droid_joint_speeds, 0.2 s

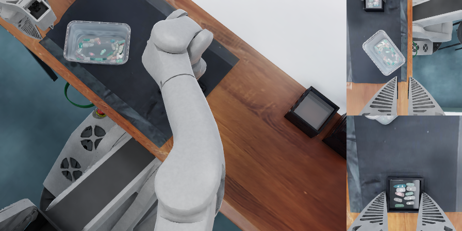R joints 2 -4 -108 -63 31 -55 58, 547 -2 20, 0 -1 -100, 100 -3 0, 87. L joints -65 66 158 -128 -31 43 -60, 408 311 177, 3 0 -100, -100 1 -3, 27. Camera 267 -212 1097, 19 17 -97, 65 -76 0

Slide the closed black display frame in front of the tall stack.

[0.00, 0.01, 0.00, 0.02, 0.00, 0.01, 0.00, 0.32, 0.00, 0.00, 0.00, 0.00, 0.00, 0.00, 0.00, 0.77]
